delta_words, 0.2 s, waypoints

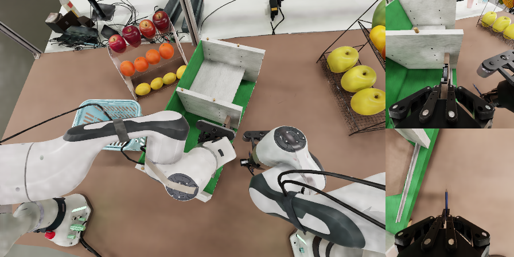R 118 779 91, -10 99 -6, 99 10 2, 6. L -8 667 190, 24 81 54, 91 0 -41, 16. Camera 845, -16 93 32, 99 17 0

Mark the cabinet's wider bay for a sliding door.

R right 4 down 29 away 30 tipaway 2 tipright 4 close 6 L left 1 down 4 near 1 tipaway 0 close 16
